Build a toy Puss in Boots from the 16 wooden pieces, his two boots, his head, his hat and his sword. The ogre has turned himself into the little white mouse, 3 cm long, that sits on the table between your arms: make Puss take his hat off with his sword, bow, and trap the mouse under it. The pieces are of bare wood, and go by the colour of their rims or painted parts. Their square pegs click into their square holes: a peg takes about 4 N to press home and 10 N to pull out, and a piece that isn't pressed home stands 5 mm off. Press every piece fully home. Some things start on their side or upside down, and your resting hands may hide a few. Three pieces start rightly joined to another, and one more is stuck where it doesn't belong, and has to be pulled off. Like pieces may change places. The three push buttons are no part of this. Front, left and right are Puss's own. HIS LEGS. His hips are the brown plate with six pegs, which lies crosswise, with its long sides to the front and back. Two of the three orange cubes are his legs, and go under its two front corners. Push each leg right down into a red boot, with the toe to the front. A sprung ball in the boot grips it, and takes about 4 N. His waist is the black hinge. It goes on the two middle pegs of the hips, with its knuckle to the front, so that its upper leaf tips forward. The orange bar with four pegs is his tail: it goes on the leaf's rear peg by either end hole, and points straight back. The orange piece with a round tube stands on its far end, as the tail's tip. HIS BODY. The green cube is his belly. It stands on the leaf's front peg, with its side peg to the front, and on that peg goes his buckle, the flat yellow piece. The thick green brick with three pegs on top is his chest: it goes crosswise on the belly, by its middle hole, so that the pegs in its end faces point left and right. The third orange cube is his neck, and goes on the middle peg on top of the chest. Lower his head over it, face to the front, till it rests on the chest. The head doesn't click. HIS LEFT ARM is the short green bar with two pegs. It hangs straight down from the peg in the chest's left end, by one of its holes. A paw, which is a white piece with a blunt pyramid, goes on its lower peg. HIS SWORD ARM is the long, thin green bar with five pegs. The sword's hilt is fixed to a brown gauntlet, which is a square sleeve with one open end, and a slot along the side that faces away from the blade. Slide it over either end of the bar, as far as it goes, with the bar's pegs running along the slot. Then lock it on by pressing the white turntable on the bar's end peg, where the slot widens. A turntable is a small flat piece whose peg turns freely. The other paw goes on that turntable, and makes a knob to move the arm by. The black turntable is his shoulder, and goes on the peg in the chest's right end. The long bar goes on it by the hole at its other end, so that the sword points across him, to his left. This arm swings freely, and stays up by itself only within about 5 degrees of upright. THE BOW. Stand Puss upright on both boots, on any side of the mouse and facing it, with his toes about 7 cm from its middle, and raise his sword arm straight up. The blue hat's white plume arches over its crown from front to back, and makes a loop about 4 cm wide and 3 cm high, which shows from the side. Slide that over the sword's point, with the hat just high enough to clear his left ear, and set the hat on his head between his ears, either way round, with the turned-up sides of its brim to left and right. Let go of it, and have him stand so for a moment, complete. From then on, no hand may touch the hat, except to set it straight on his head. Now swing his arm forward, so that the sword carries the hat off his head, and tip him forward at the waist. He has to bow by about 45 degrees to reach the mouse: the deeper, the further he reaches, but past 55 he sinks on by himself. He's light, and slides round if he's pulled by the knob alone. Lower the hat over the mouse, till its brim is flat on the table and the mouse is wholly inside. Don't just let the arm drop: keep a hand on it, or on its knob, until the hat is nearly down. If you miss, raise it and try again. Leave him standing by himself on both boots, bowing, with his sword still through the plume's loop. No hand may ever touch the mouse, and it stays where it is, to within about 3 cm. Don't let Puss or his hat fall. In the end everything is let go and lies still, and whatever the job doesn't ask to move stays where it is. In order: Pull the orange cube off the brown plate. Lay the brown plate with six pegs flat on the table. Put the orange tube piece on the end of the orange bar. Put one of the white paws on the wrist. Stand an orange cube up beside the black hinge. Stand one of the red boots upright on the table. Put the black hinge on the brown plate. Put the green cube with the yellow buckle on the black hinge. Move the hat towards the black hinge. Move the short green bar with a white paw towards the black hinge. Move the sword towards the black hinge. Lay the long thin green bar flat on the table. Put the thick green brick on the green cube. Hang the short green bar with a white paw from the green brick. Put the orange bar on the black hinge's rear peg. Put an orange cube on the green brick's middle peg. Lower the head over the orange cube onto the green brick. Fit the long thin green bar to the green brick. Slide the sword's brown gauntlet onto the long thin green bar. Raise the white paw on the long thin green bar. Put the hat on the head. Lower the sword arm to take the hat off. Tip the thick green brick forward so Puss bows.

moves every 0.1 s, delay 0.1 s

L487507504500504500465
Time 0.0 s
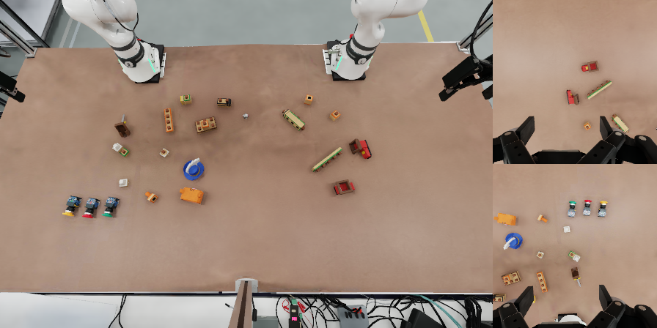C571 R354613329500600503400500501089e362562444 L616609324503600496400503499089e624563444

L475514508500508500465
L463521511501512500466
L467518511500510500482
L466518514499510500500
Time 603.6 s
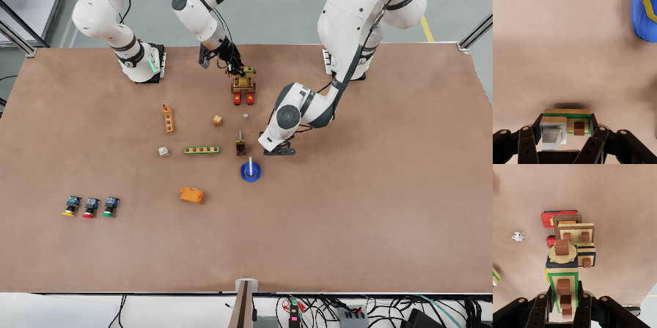C571 R493694423550586500501499600032e384564452 L525726359497596526400497499064e584586413

L508472501
L511487502
L512494503501499497490
L512495502501499497490
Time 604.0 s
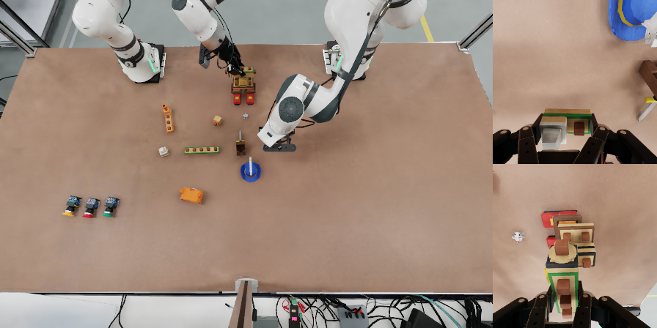C571 R493694423550586500501499600032e384564452 L524720360496596526400496500064e587583416

L509493500
L506492499
L504493500
L502495500
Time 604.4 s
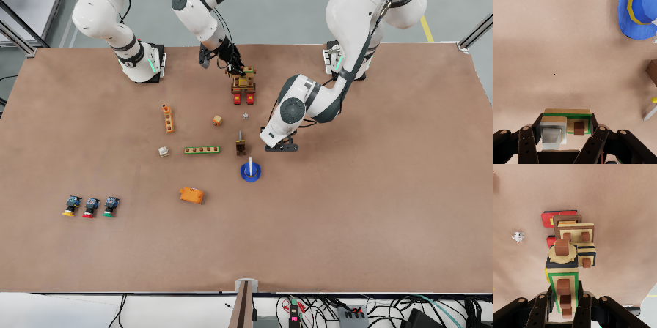C571 R493694423550586500501499600032e384564452 L526719360497596527400498499064e588582416

L502498500
hold
hold
hold
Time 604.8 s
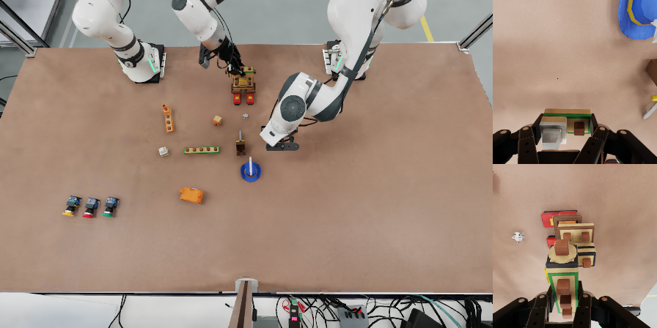C571 R493694423550586500501499600032e384564452 L527718360498596527400498499064e588582417

hold
L498501499
L498501499
L498501499
L498501499
L498501499
L498492505500500508490
L498482511500501516490
L498476523501501524490
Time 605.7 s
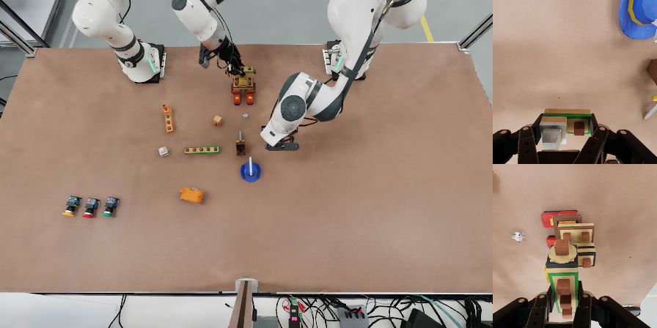C571 R493694423550586500501499600032e384564452 L526718360495596526400495499064e590580418

L502472533502501528490
L506472541502501529490
L507474545501500529490
L506478547499500529490
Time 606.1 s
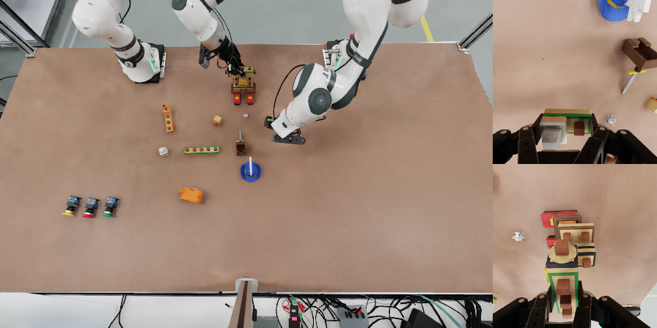C571 R493694423550586500501499600032e384564452 L525711369469590530405468499064e598574422

L505480547499500528490
L505482546498500528490
L504482544498499528490
L503482544497499528490
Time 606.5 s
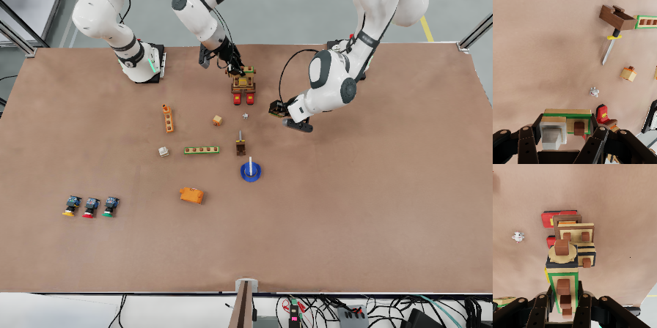C571 R493694423550586500501499600032e384564452 L526708383445578531418443499064e606569429

L502481544498499528490
L501480544498498529490
L499480542498497529490
L499481540497497529490
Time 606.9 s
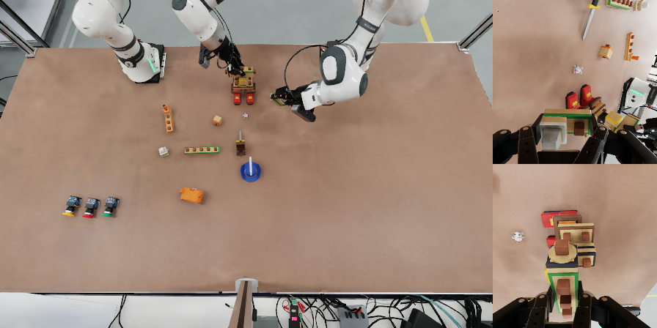C571 R493694423550586500501499600032e384564452 L527705398426560532436423498064e609567433

L498481538497496529490
L497481535496495529490
L496483529496495528490
L497487517496495521490
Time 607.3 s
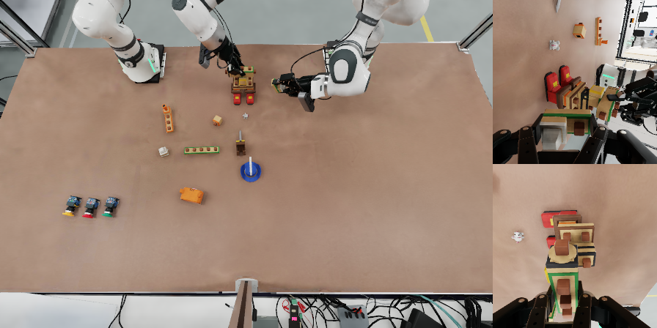C571 R493694423550586500501499600032e384564452 L526700413413537532460408498064e610566433

L496492510497494519490
L493495505497493518490
L492498503497493517490
L494501501498493514490
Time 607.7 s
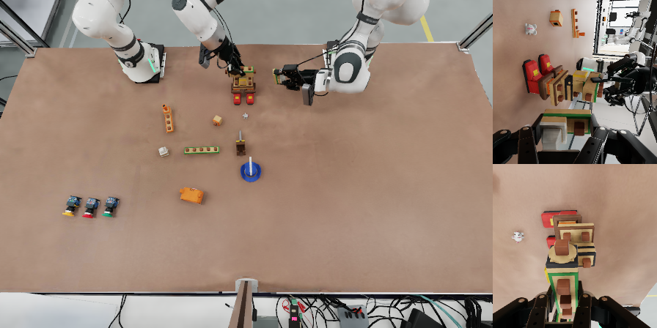C571 R493694423550586500501499600032e384564452 L526697421408522531476403498064e609568429

L493502498498493513490
L492502495497493513490
L491502493497493513490
L491502492497493512490
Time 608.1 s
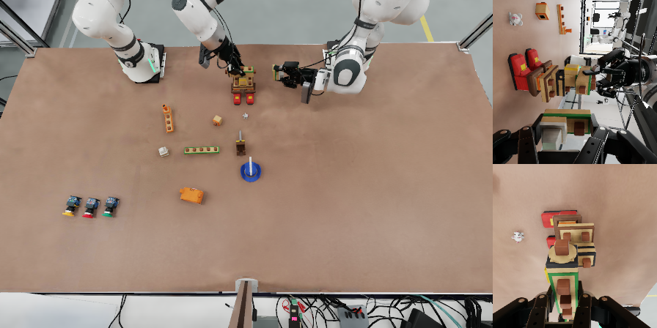C571 R493694423550586500501499600032e384564452 L525697425406511531487401498064e606571423

L490503490497492512490
L490504487497493510490
L492505485497493507490
L493506483497493504490
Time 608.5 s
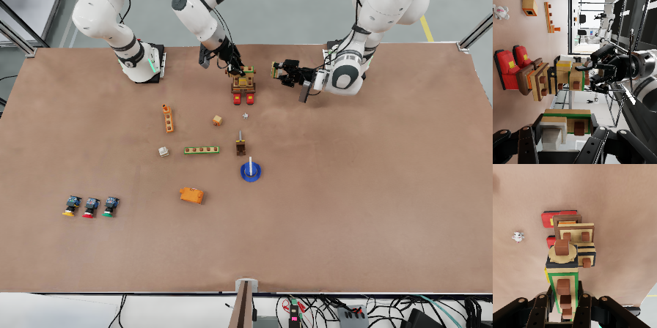C571 R493694423550586500501499600032e384564452 L523696427405503530496400497064e603575417

L494505483497494503490
L494503483497494502490
L495502484497494502490
L496503487497495502490
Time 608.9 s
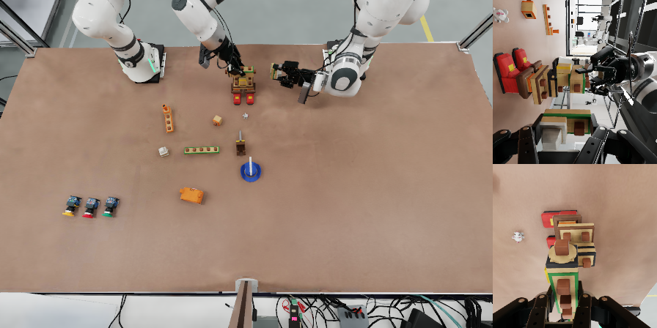C571 R493694423550586500501499600032e384564452 L522697424404502527498400498064e602576415

L498503492498497501490
L499503496
L500502498
hold
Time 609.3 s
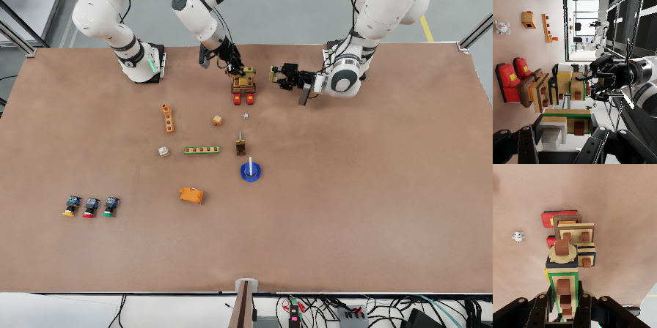C571 R493694423550586500501499600032e384564452 L522698422403501525499400500064e602577414

hold
hold
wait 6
L489499502
L481499503
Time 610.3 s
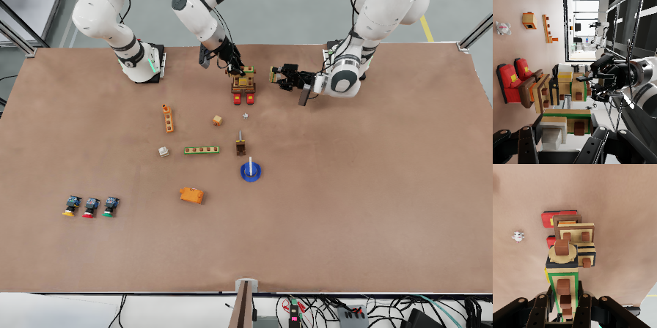C571 R493694423550586500501499600032e384564452 L522698422403501524499400500064e601577414

L475499504
L473500507
L476503508
L480505507501502498490
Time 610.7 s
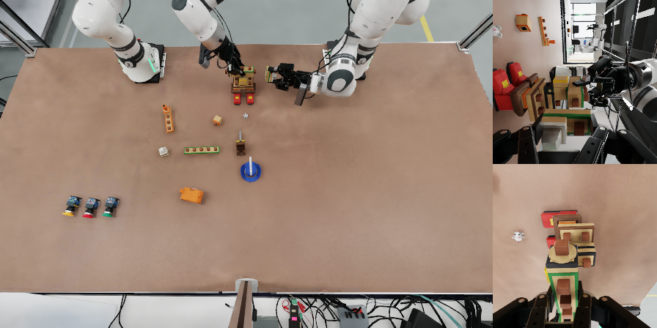C571 R493694423550586500501499600032e384564452 L516696422403500523501400501064e600577414

L483506506502502498490
L485507505502502498490
L485508504502501498490
L486508504502501497490
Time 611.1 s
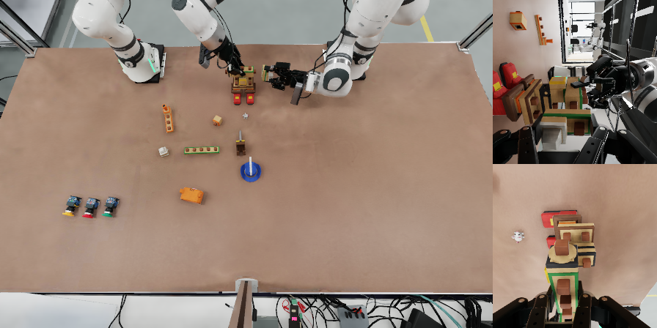C571 R493694423550586500501499600032e384564452 L513696422403499523501400501064e599578415

L486508505502502497490
L488508505502502497490
L489507505503502497490
L491507504503501497490
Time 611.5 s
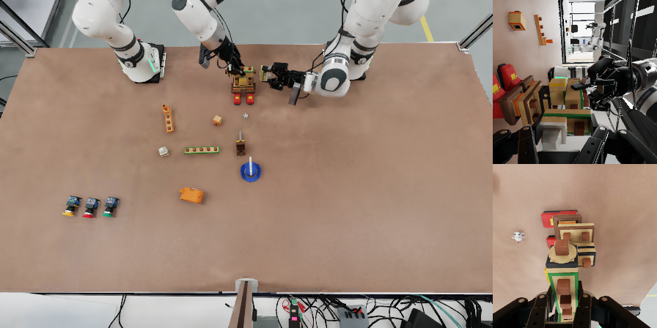C571 R493694423550586500501499600032e384564452 L511696422403499524501400501064e598578415

L492507505503501497490
L493507505502502498490
L493507505502502498490
L494506504
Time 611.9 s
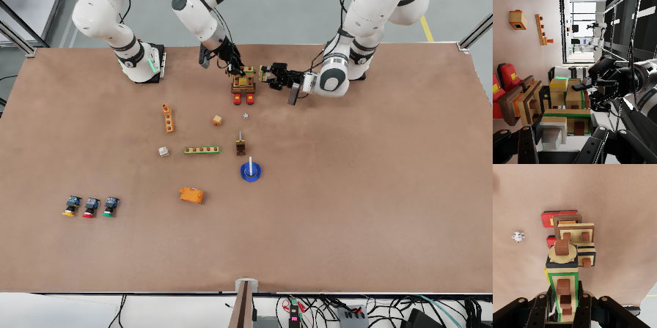C571 R493694423550586500501499600032e384564452 L510696423403500524500400500064e597578415

L495505503
L498503501
hold
hold
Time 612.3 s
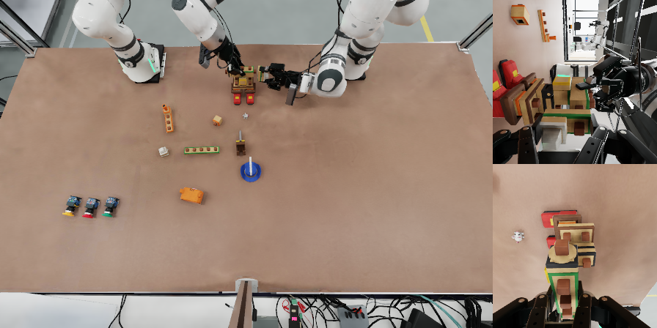C571 R493694423550586500501499600032e384564452 L509698424403501525499400499064e596579414

L501498499
L501498499
L501498499
L501498499
L501498499
L501498499
L501498499
L501498499
L499498499
L496498499
L496498499
L496498500
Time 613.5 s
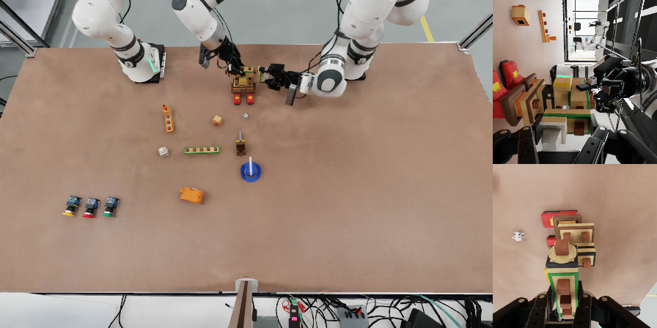C571 R493694423550586500501499600032e384564452 L508698423403501525499400499064e596579414

L496498501
L497499502
L498499502
L498499502
L498499502
L499499502
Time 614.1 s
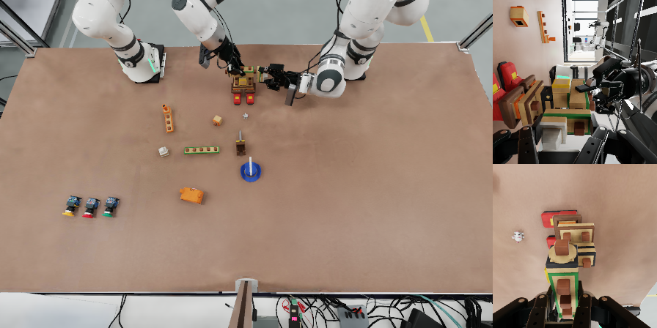C571 R493694423550586500501499600032e384564452 L508698423403500525499400499064e596579414

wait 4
L499499500
L498499500
L498499500
L497499500
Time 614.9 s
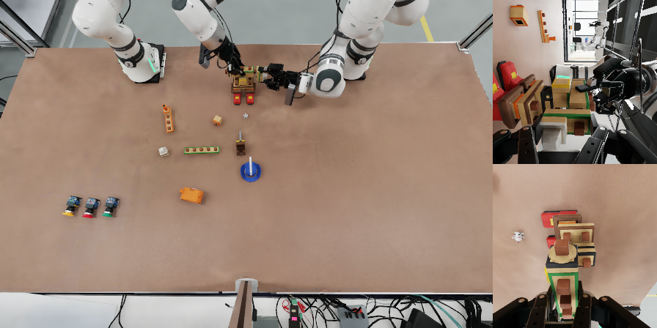C571 R493694423550586500501499600032e384564452 L507698423403501525499400499064e596579415

L497500500
L497500500
L496500500
R501500500 L496500501
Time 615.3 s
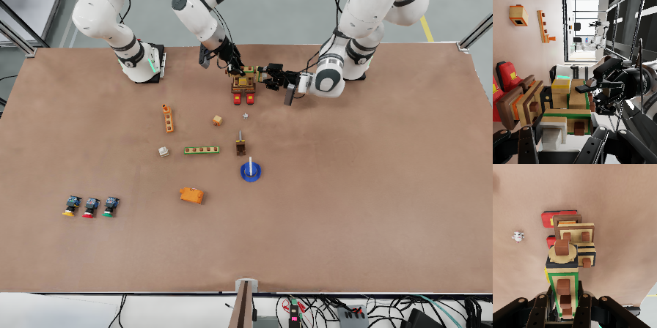C571 R493694423550586500501499600032e384564452 L506698423403501525499400499064e596579415

L497499501
L498500501
hold
hold
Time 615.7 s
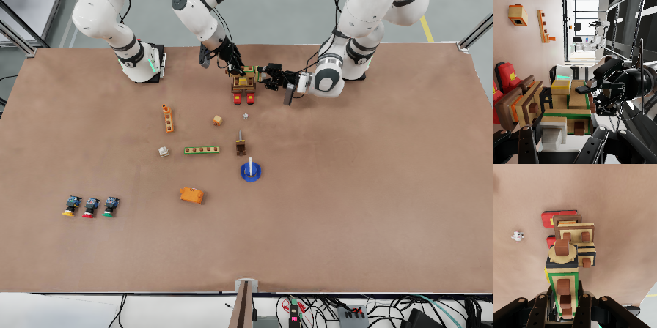C571 R493694423551586500501499600032e384564452 L506698423403501525499400499064e595579415

hold
R502501500 L497500500
R503501500 L495500500
R503501500 L492498500
R504501499 L489497500
R509501499 L485495499
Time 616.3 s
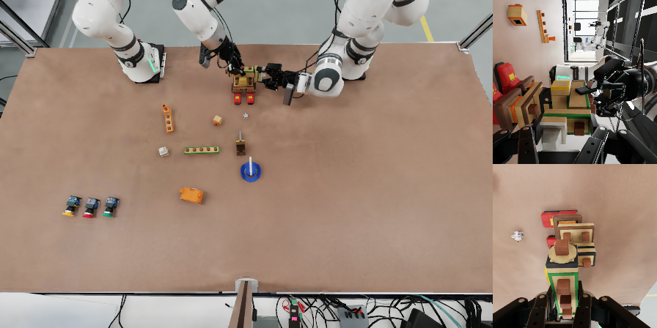C571 R494694423551586500501499600032e384564452 L505697423403501525499400499064e595579415

R513501500 L482492499
R513501499 L484492499
R514500500 L485491499
R514500500 L485491499
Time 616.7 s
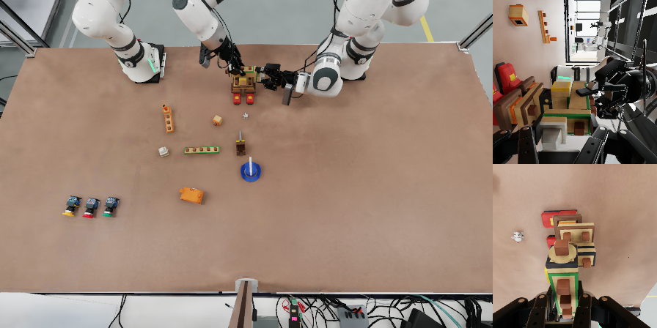C571 R493694423550587500501499600032e384564452 L504698423403502525498400499064e595579416

R514500500 L485491499
R514500500 L485491499
R514500500 L485491499
R509500500 L490493500
R505500500 L494495500
R502500500 L497497500
R500500500 L500498501
L500498501
R497500500 L503498501
R495500500 L506499501
R494500500 L508499501
R494500500 L508499501
R494500500 L508499501
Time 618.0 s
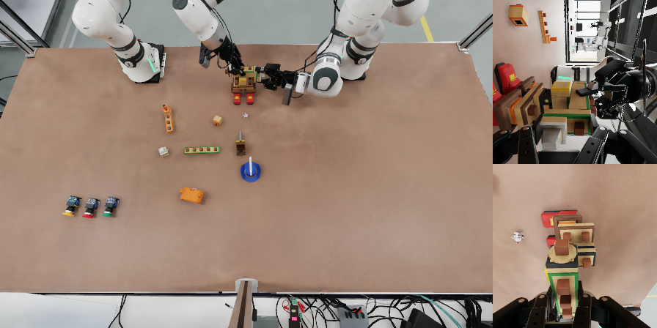C571 R493694423550587500501499600032e384564452 L504698423403502525498400499064e595579416

R495500500 L507499501
R496500500 L506499501
R496500500 L506499501
R496501500 L506499501
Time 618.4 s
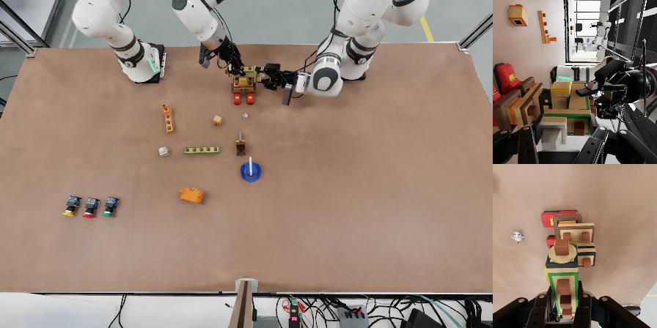C571 R493694423550586500501499600032e384564452 L504698423403502524498400499064e595579416

R496501500 L506500501
R496501500 L506500501
R496501500 L506500501
R495501501 L505501502
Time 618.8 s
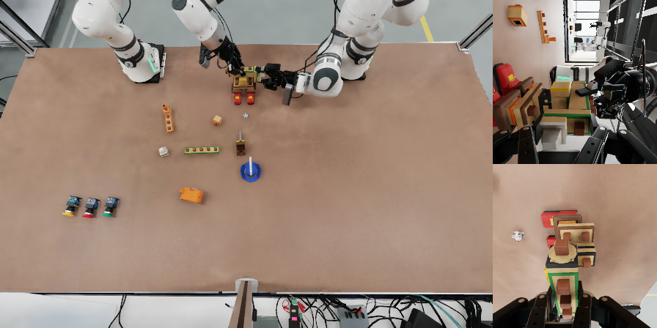C571 R494694422551586500501499600032e384564452 L505697423403501525499400499064e595579416

R495502501 L504501502
R494503501 L504502502
R494503501 L504502502
R494503500 L503502501
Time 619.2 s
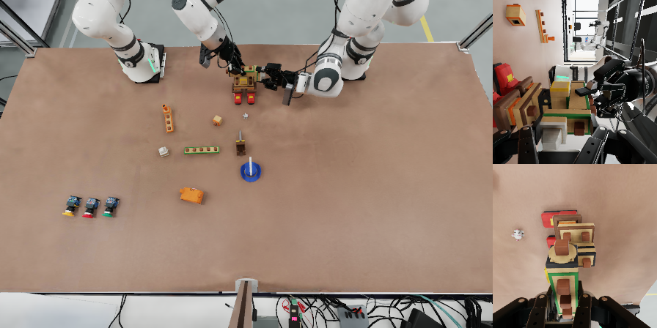C571 R494694423551586500501499600032e384564452 L505697423403501525499400499064e595579416

R494503500 L503503501
R494503500 L503503501
R494503500 L503503501
R494503500 L503503501
R494503500 L503503501
R494503500 L503503501
R496503500 L500503501
R497503500 L497504500
R497503500500501501514 L497504500
R497503500500501501514 L497504500
R497503500501501501514 L497504500
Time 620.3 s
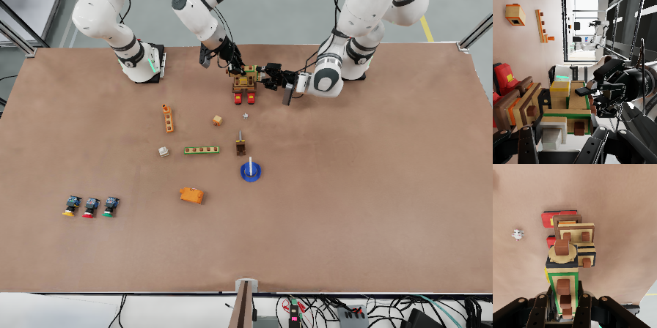C571 R494694423551586500501499600038e384564452 L505697423403501525499400499064e595579415

R498503500500501501508 L497503500
L494500499
L494500499
L494500498
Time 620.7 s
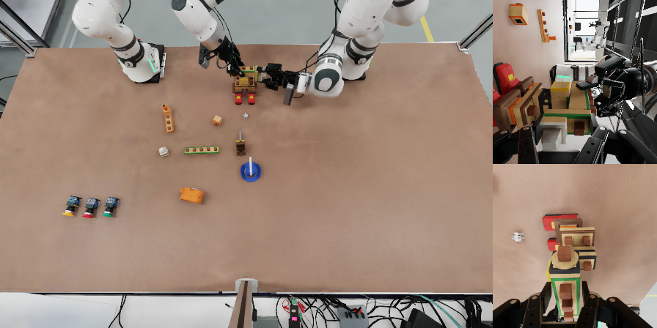C571 R493694423550586500501499600046e384564452 L506698423403501525499400499064e595579415

L494500498
L494500499
L495500499
L496500499
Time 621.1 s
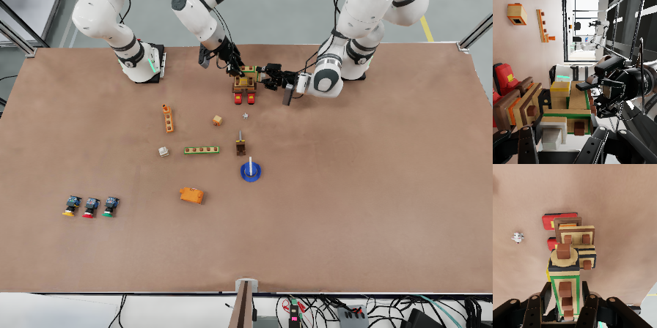C571 R493694423551586500502499600046e384564452 L505698423403500525499400499064e595580415

R498495500 L498500499
R494490500
R486478500
R477467500
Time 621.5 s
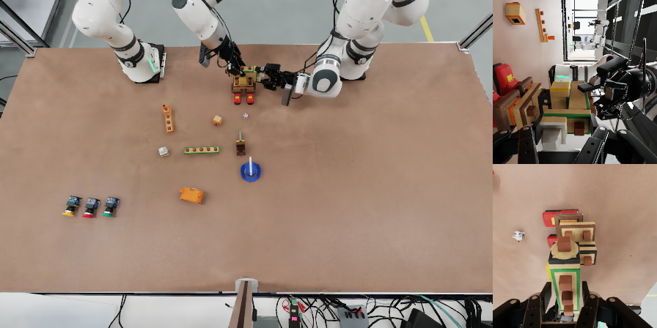C571 R494692422550587499502500600046e381564452 L504698423403500526500400499064e594580414

R474465501
R466470499498492502507
R462477496495485504507
R456489491492480506507
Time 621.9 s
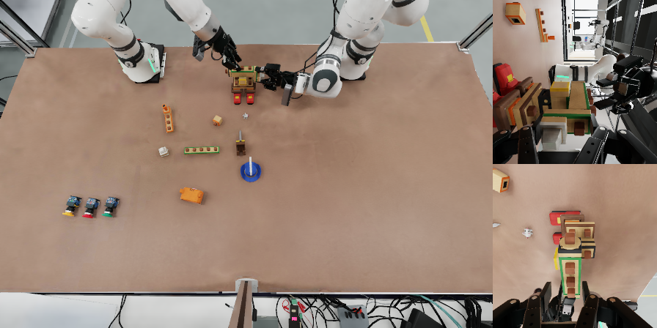C571 R487683422550587499496503600053e369562455 L504698423403500526500400499064e594580414

R453497487490478507500
R451505483489476508500
R451508481490476508500
R463507485493482506500
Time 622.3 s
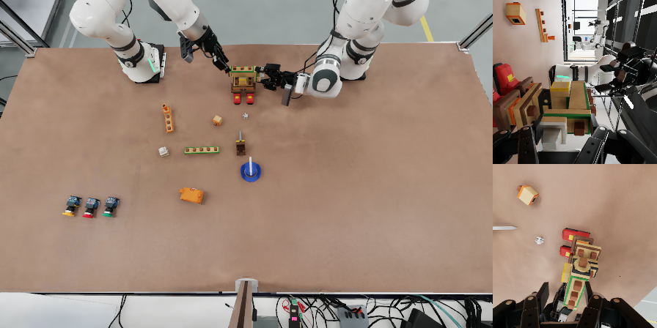C571 R474684417543590499475513596054e360562458 L504698423403500525499400499064e594580414

R464507485494482505500
R463508485493480505500
R467507487494482505500
R464508485494482505500
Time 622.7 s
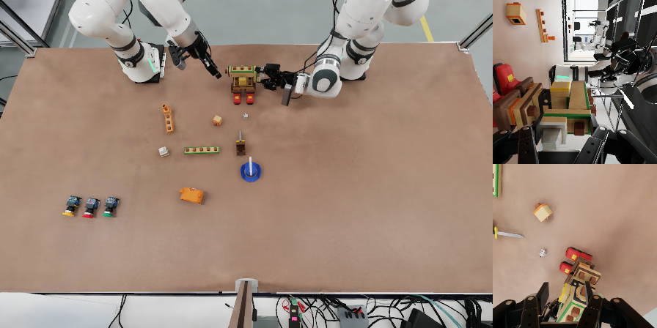C571 R464687412538592499458518589054e355562459 L504698423403500525499400499064e594580414

R461509484494480505500
R466507485495482504500
R463508484495482504500
R462509483495480505500
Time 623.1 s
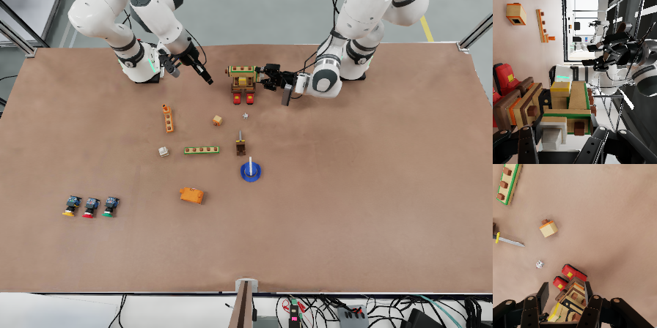C571 R455691407534594499443521580054e352562459 L504698423403501525499400499064e594580414

R466508485495482504500
R464509484496481505500
R462511483495480505500
R466509485496482504500
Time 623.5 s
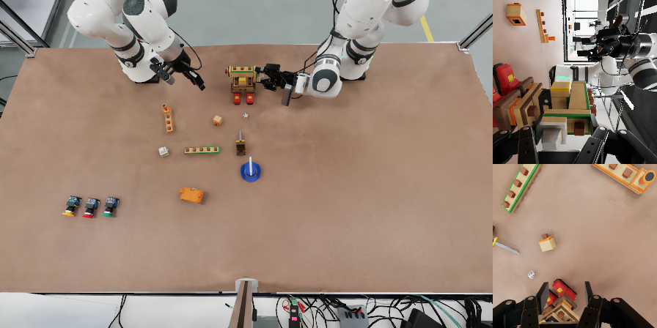C571 R445695403529596499429522567054e351562459 L504698423403501525499400499064e594580414

R464511483496481504500
R462512482496480505500
R466510484497482504500
R464512483497481504500
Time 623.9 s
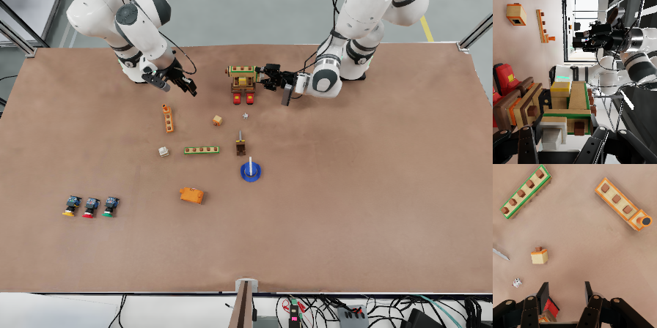C571 R434699398524597499417521552054e350562458 L504698423403501525499400499064e594580415

R463514482497479505500e506499498
R467513483498482505500e508499498
R465516481498481506500
R463520479497479507500
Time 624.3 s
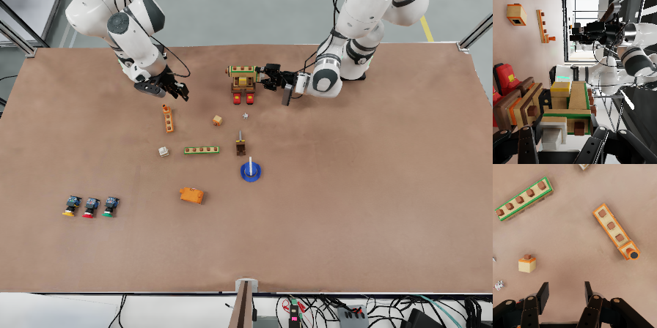C571 R425702393521598499409520536054e350562458 L504698423403501525499400499064e595580415

R469519481498482506500
R466523480499481506500
R466524478498479507500
R471521479498482506500
